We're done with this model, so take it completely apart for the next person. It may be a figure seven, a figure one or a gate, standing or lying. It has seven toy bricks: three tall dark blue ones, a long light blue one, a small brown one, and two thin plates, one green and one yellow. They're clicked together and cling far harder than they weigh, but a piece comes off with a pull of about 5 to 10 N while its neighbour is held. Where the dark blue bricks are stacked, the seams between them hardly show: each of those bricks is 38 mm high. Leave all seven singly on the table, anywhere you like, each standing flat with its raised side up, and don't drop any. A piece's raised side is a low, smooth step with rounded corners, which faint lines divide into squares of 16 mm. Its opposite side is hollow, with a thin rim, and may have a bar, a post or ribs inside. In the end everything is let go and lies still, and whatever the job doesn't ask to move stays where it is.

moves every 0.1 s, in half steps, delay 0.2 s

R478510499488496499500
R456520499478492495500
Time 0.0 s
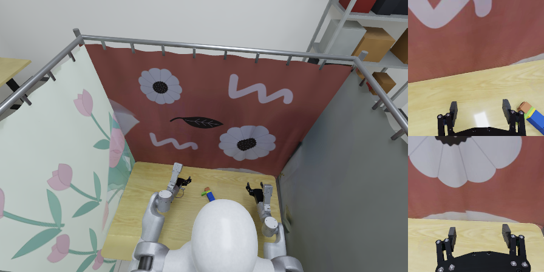C551 R581760374497526597600502503071e578752230 L478759384525556579596496473071e436753264

R422522501463484492500
R400530498451480491500
R386524503451478491500
R386532503449478491500e605490654
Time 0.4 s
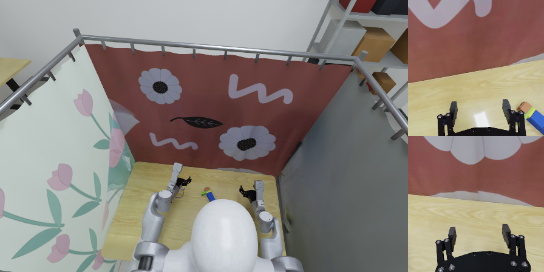C551 R566769371490553584599500512071e580754239 L478759384525556579596496473071e436753264

R429508512472486496500e621476623
R426540498455482481500e638448670
R399566492438476472500e595430717
R381582487426470464500e553410749
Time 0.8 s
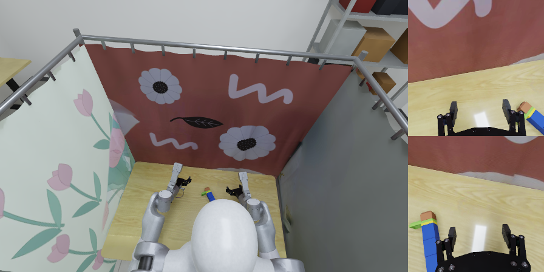C551 R548771373482569570598505521071e588754259 L478759384525556579596496473071e436753264

R373594483417466457500e530368783
R387590485419466453500e506346778
R411582489423470448500e473336758
R452562499439478451500e456350707
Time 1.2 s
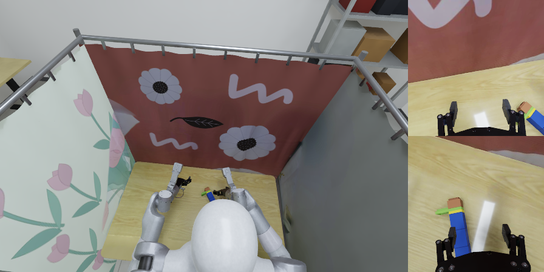C551 R526781370475586545593509534071e593745284 L478759384525556579596496473071e436753264

R481536515460486458500e449374653
R504502532485496475500e465424582
R506486528501500490500
R500496506
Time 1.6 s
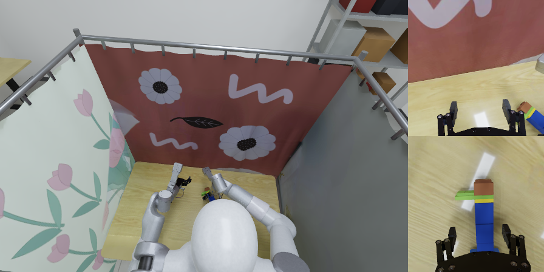C551 R518791368490598516590502543071e589729309 L478759384525556579596496473071e436753264

hold
hold
hold
hold
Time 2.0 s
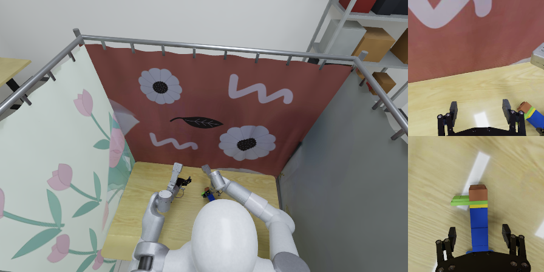C551 R518790370493598516590499543071e587726312 L478759384525556579596496473071e436753264

R498522506500500502500
R499542510
R496556504498502502477
R492558504498502502477e494490508
R494546500498500502485e501478516 Le480492503
R507526510 Le476490505
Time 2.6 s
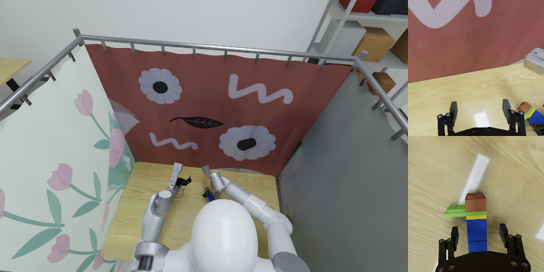C551 R517799372492598517591501542058e585728311 L478759384525556579596496473071e435753264

R506512508502500498471
R502506502500502498471e500492506
R498500498500500500481e502492506
R500498500500500500490
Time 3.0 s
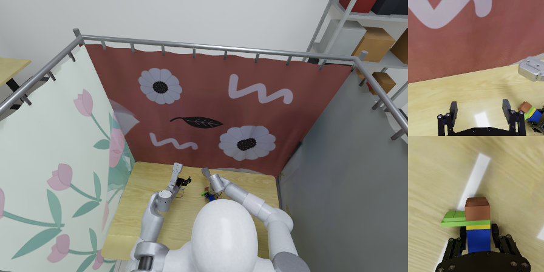C551 R518804373492598517591500542035e585726313 L478759384525556579596496472071e433752264

R500500500500500500490
R502500502500500500490
R502484504506502504490
R504468506510502505490
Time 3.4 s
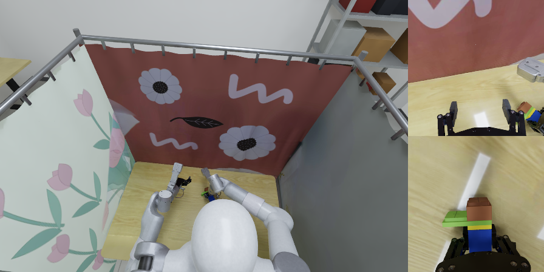C551 R517804373492598517591500542031e586725313 L478759384525556579596496473071e433752265

R515452513527506512490 L508500498494508504475
R521444519541510520490e588500465 L516500495486518509475
R529444516549512521490e595504450 L526494496479530517484e421450595
R533444518553514521490 L532492496473538522500e374396634
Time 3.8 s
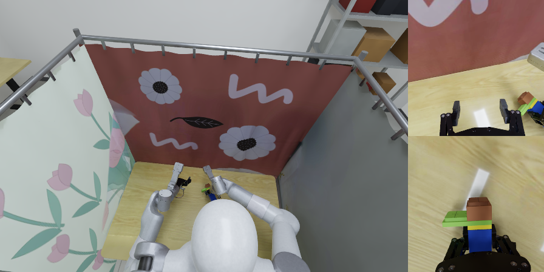C551 R518795376486594532592500539031e593725310 L479760383527560575595497469056e430749269

R529450512553514521490 L528490496470544530500e367342658
R531456510553512519490 L526492496466548534500e401310666
R527464508553512517490 L520488501468548538500e449300659
R527472508553512517490 L520484503470548540500e497294646
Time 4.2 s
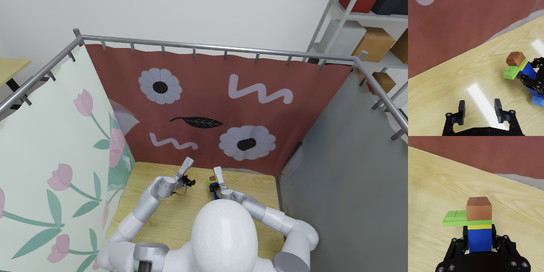C551 R524780383478564573596500529031e609728298 L490760379538580547580498440046e412727295

R512482499555506517490e507538446 L524484501472550544500e538284636
R508490494555502515490e493542448 L524480503477552549500e579276626
R503508486549500513490 L524480505479552551500e612294608
R497510488547500513490 L519478509483550553500e635322584
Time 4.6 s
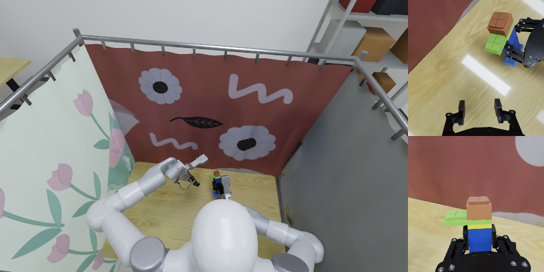C551 R528770386477523595597501523031e611733289 L498761375530593519557499418046e415694319

R495516490539500512490 L513478513490538543500e627370553
R496518494533500508490 L516488507492530529500
R498516496524500507490 L512496503493520518500
R496514496518500505490 L512496501495514514500
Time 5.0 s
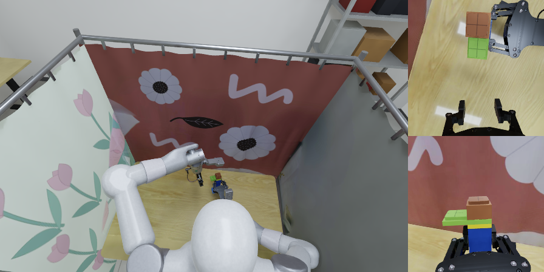C551 R528770385476493597597501524031e607740285 L502758376508600504533501405046e434669332

R496508498508502504490 L506498500498506508500e538470500
R496506498 Le518480497
L496500502
hold
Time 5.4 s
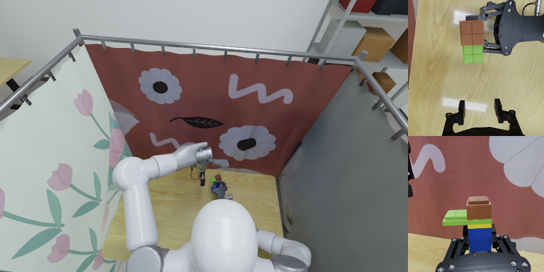C551 R527772385477481596597501523031e601743285 L503757376500600501525501403046e445662333

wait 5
R498510500500500498490
R498518500
R496520498500498496490
R494518498 Le516474495
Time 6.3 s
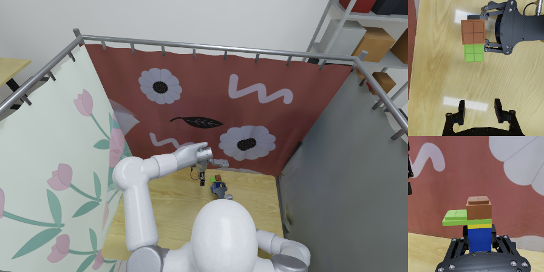C551 R528774385478482596597501523031e600744285 L503757376499600501525501403046e445661333

R496510498500498498540 Le516474495
R496504498500500498540 L496494506
R496502498500500498531
R498502498500500500511
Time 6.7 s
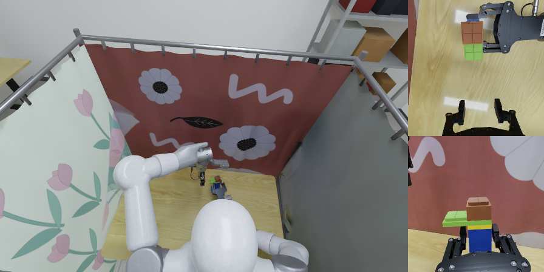C551 R527776385477482596597500523059e599744285 L503757376499600501524501403046e447659333

hold
hold
hold
hold
